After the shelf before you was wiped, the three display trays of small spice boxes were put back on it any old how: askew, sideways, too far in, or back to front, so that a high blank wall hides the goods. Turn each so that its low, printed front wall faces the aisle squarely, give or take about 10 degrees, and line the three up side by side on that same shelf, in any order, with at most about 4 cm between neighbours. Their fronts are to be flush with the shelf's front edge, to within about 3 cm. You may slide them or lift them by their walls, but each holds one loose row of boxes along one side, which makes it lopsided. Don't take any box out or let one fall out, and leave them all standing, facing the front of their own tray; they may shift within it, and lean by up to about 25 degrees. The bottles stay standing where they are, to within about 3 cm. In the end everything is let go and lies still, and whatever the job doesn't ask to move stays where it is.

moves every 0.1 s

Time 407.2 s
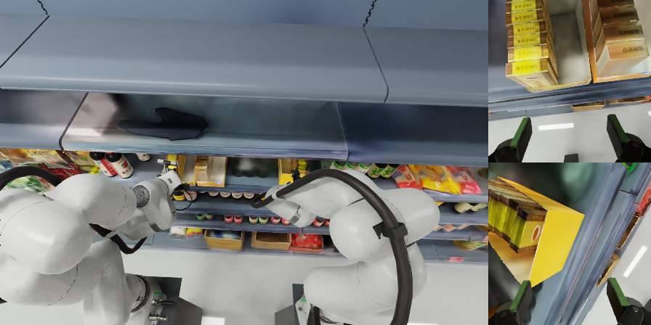C556 R562758390503585553533549420085e571623296 L425750386507581558599500487086e400619290

R498503506 L503490510501503499500
R499500505 L504490511
R500499504 L504491512
R500500504 L504491512
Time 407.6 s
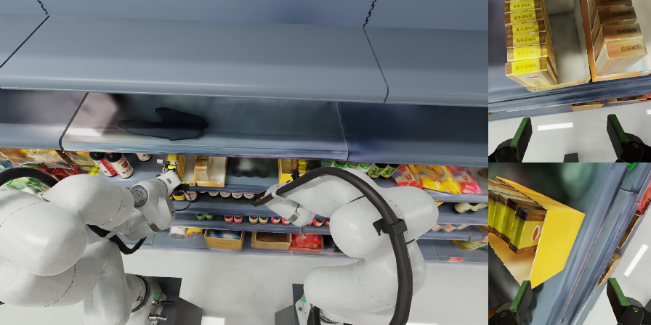C556 R562759391503585553532550419085e571623297 L425750386508581558599500486086e398619290

R499500503 L504491512
R499501502 L503493511
L501495508
L500498504
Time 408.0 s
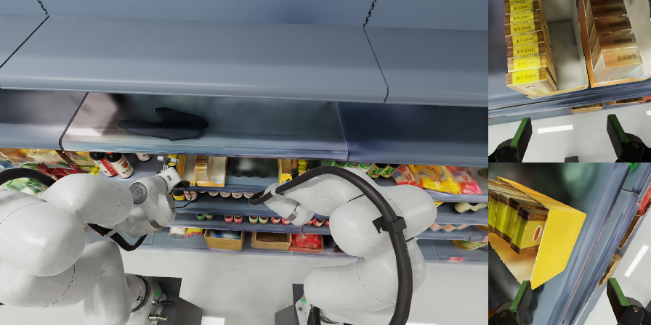C556 R562759391503585553532550419085e571624298 L426747389509581558599499485086e398619289

hold
hold
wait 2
R499502507
R498504514
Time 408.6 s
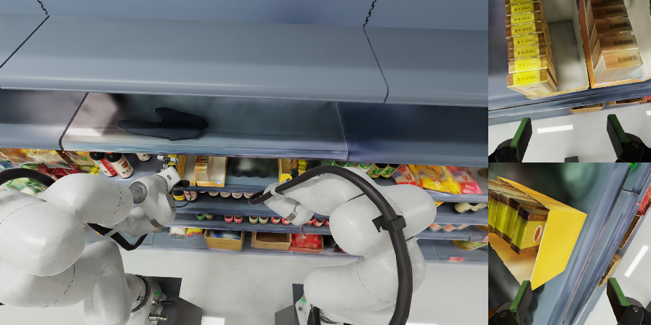C556 R561759392503584553532550420085e572624299 L426747389509581558599499485086e398619289

R496511527
R495517537501501500500
R495523540
R496527539
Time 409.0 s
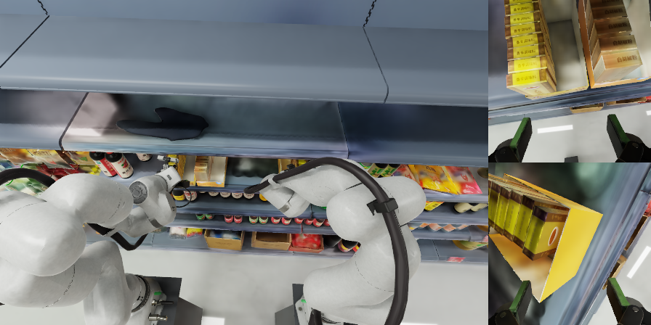C556 R559762400503584554532551420085e572628307 L426747389509581558599499485086e398619289

R497525531500502500500
R499521525e497519529
R500514516500501500460e495512517
R501507510501500500460
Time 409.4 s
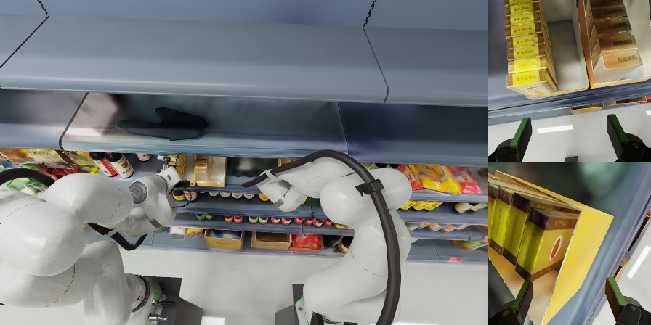C556 R558768406504585553531550419078e572634316 L426747389509581558599499485086e398619289

R504502505502496498460
R507499503502494497464
R515499499502489495473
R522500494502485493483
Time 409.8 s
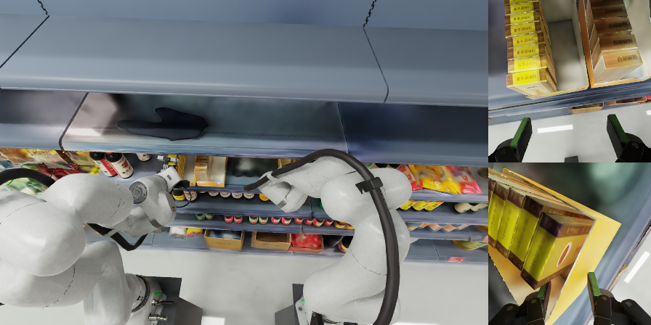C556 R560768408503583555539550423040e574635318 L426747389509581558599499485086e398619289

R527500491503482491491
R528500489502481490500e519495492
R527501488502480489500e518495492
R527501487502480489500
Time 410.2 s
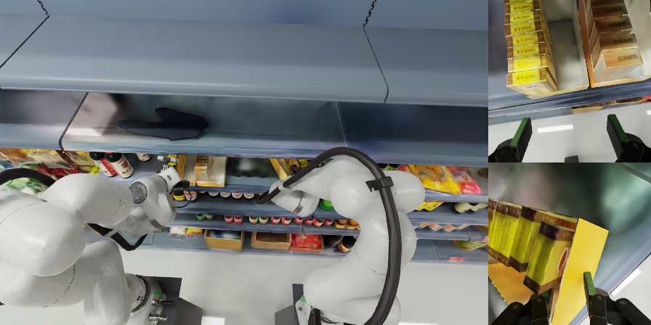C556 R568768409501580560558548435035e580635317 L426748389509581558599500485086e398619289

R527501488501480489495
R529501489501480488495
R529501492501480487492
R527501495502479487500
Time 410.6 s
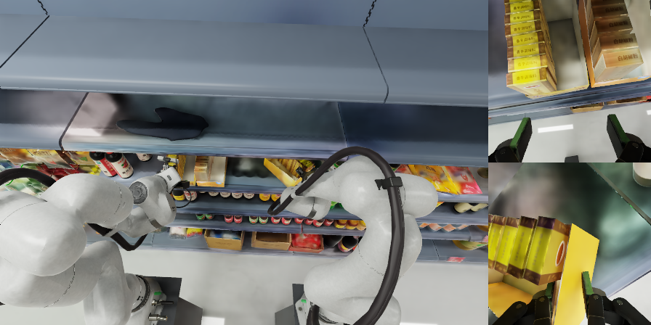C556 R576767409499578562575542449028e585635317 L426748388509581558599500485086e398619289

R500500500500500500500
R500500500500500500500
R494500500
R496499500
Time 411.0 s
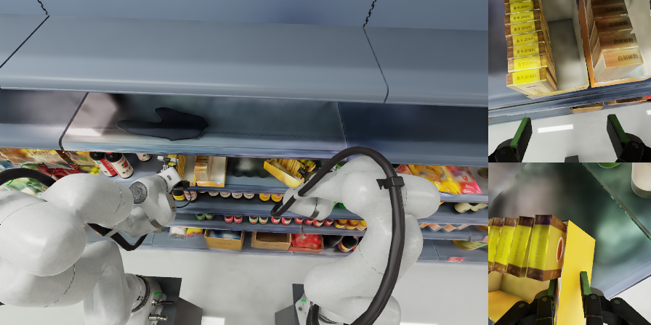C556 R577768409500578563577540450026e587635317 L426748388509581558599500485086e398619289

R507500501501488495500
R517500501502478489500
R523500505503475486493
R526500507504476486493
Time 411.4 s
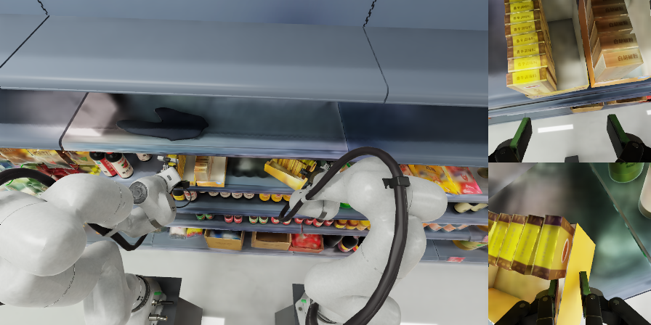C556 R581767411496576564588533466022e591636317 L426748388509581558599500485086e398619289

R523501511504478487490
R517500516504479488500
R515500519505480488492
R513500521505480487495
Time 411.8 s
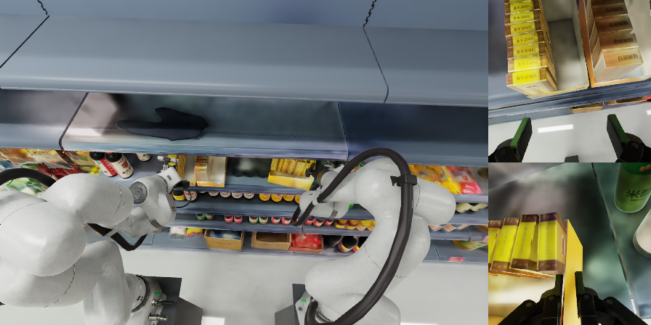C556 R588766415493574567597521486012e596638317 L426748388509581558599500485086e398619289

R509500523505480487493
R507499524505480488500
R505499524505481488493
R503499523504481489500
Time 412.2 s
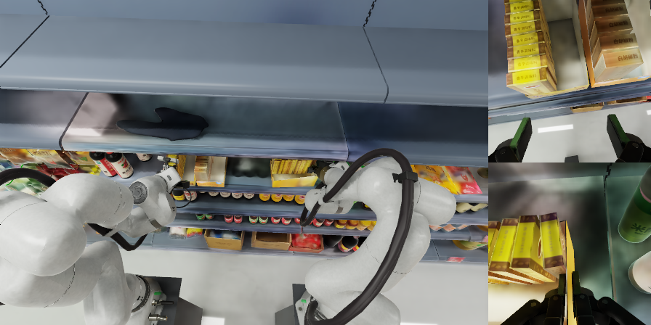C556 R590766422491571570600508505005e600641320 L426748388509581558599500485086e398619289

R501500518503485491494
R499499514502488493495
R498500508501492496500e509505500
R497500504500494498500e508503498
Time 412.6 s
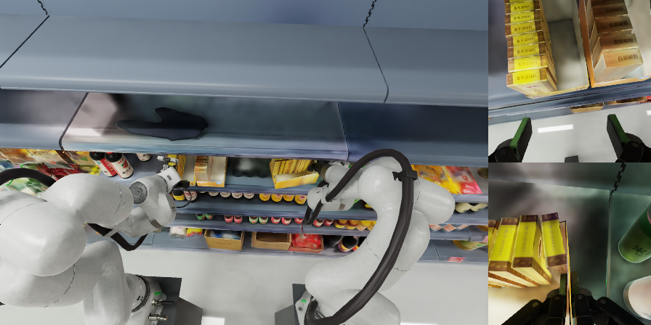C556 R591766426489569571599501515003e602643321 L426748389509581558599500485086e398619289

R497500501499495499497
R497500500499496499497
R496500499499497500497
R496500499499497500497
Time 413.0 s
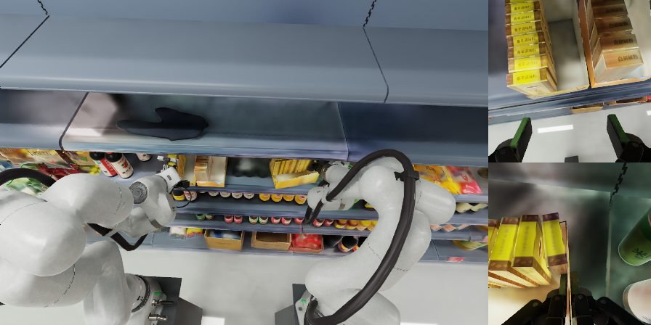C556 R591766427488569571599500516003e603644321 L426748389509581558599500485086e398619289

R496500498499497500497
R496500498
R497500498
R497500499
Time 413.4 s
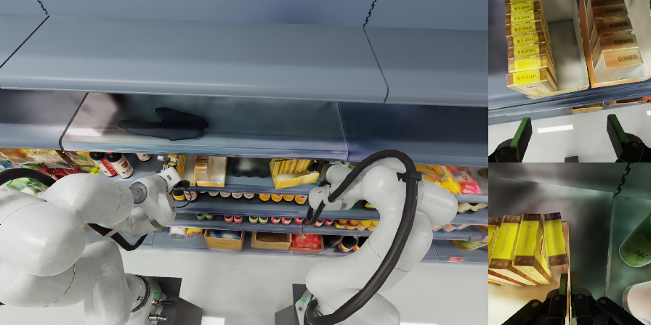C556 R591766427487570571598500518003e604644321 L426748389509581558599500485086e398619289

R497500499
R497500499
R497500499
R497500499
R498500499
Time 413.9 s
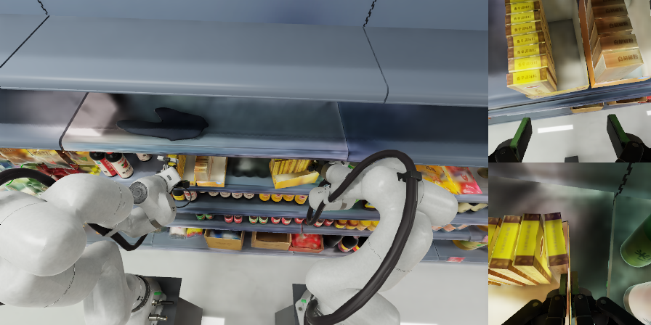C556 R590766427487570570598500519003e604644321 L426748389509581558599500485086e398619289

hold
hold
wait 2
R499500498500501500522
R500500496500501500522
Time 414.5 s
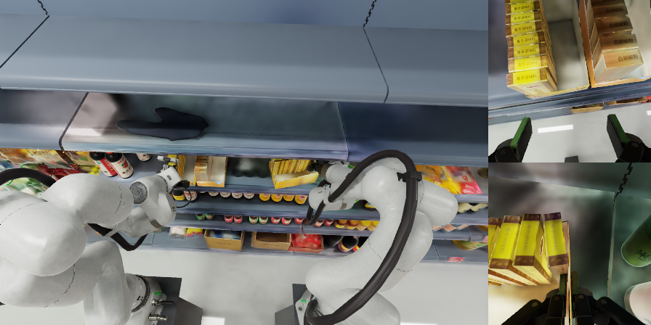C556 R590766427486570570598501519009e604644321 L426748389509581558599500485086e398619289

R500501494498503501530
R504501492498506501520
R507501491496512502528
R509501491494517503519
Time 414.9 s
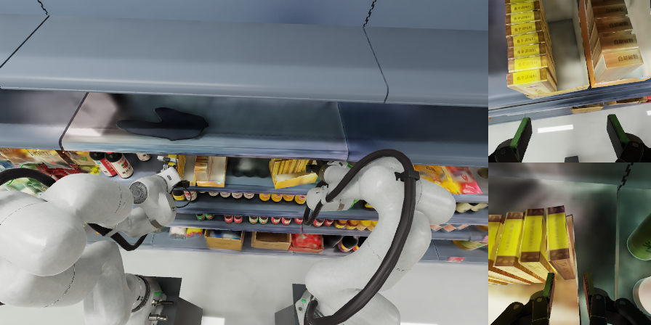C556 R588767425487571569599505513038e601643321 L426748389509581558599500485086e398619289

R509501487492523504534
R509500482491526505527
R508498476491528505535
R506497470491529505525
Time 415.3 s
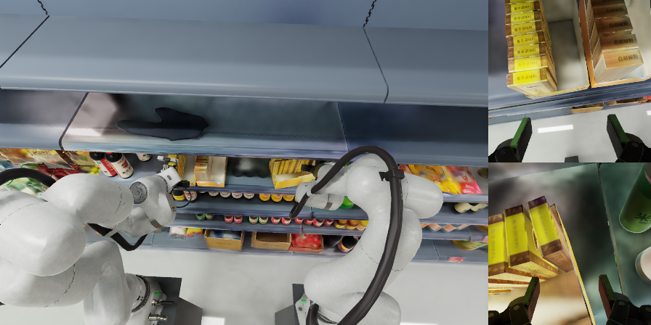C556 R587769422499577564598512488074e591640321 L426748389509581558599500485086e398619289

R502496468492527504516
R499495468492524503507
R491495470492520502500
R484496472492517502500
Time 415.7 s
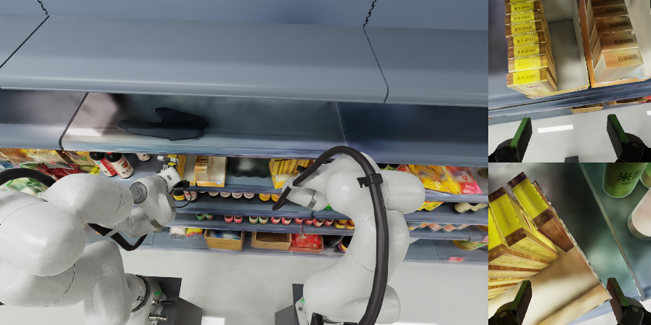C556 R584770414509582556592515463085e576636318 L426748389509581558599500485086e398619289

R470499476491512501500
R458502479490508500500
R453506486491504500500
R456507492493502499500e417511482
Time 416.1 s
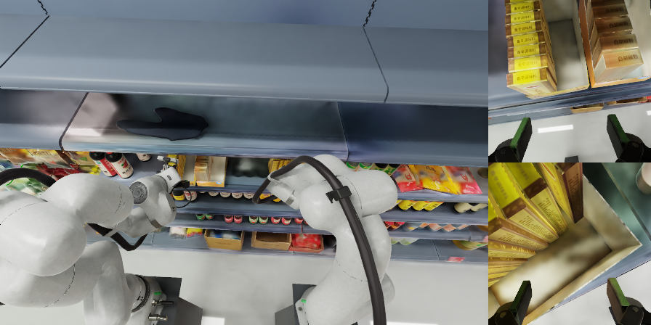C556 R570771406512588546588513454085e558634313 L426748389509581558599500485086e398619289

R472505499496501498500e436512487
R481507502497501497500e440517488
R486510503497502496500
R493509504498503495500
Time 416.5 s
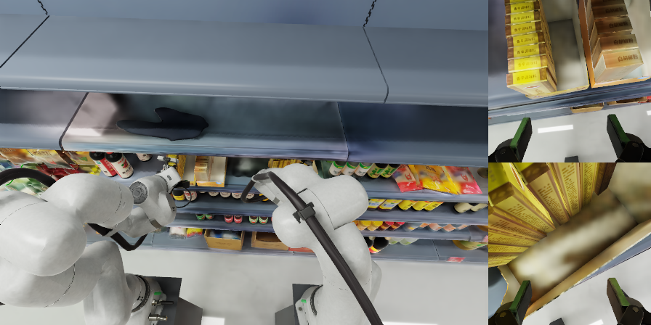C556 R558773403510591541588511453085e542636306 L426748389509581558599500485086e398619289

R496508505499503495500
R503506507501503496465e477514500
R510504508501502496465e489510505
R515501509502502497468
